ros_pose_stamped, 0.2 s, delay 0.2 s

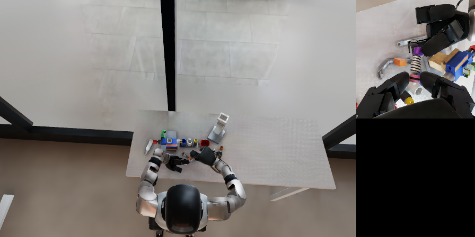R 295 -57 110, 25 58 -78, 23 74 63, 15, tips -11 71 127, -10 94 124, -47 42 59. L 263 -24 92, -17 -95 25, 27 -29 -92, 14, tips 5 73 123, 6 94 129, 45 42 56. Camera -99 14 1254, 48 3 -88, 6 -100 1
right_pose: {position: {x: 0.2951, y: -0.0569, z: 0.1104}, orientation: {x: 0.155, y: 0.929, z: 0.325, w: 0.082}}
right_gripper: {position: 0.0148}
right_thumb: {thumb_x: -0.0108, thumb_y: 0.0711, thumb_z: 0.1266}
right_index: {index_x: -0.0103, index_y: 0.0937, index_z: 0.1237}
right_middle: {middle_x: -0.0474, middle_y: 0.0419, middle_z: 0.0590}
left_pose: {position: {x: 0.2627, y: -0.0239, z: 0.0918}, orientation: {x: 0.152, y: 0.593, z: -0.789, w: 0.055}}
left_gripper: {position: 0.0142}
left_thumb: {thumb_x: 0.0048, thumb_y: 0.0731, thumb_z: 0.1225}
left_index: {index_x: 0.0061, index_y: 0.0939, index_z: 0.1285}
left_middle: {middle_x: 0.0451, middle_y: 0.0418, middle_z: 0.0556}

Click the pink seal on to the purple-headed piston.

right_pose: {position: {x: 0.2953, y: -0.0569, z: 0.1104}, orientation: {x: 0.155, y: 0.929, z: 0.325, w: 0.082}}
right_gripper: {position: 0.0000}
right_index: {index_x: -0.0104, index_y: 0.0940, index_z: 0.1239}
left_pose: {position: {x: 0.2642, y: -0.0254, z: 0.0926}, orientation: {x: 0.150, y: 0.594, z: -0.789, w: 0.055}}
left_gripper: {position: 0.0000}
left_thumb: {thumb_x: 0.0048, thumb_y: 0.0733, thumb_z: 0.1224}
left_index: {index_x: 0.0062, index_y: 0.0944, index_z: 0.1287}
left_middle: {middle_x: 0.0451, middle_y: 0.0418, middle_z: 0.0555}
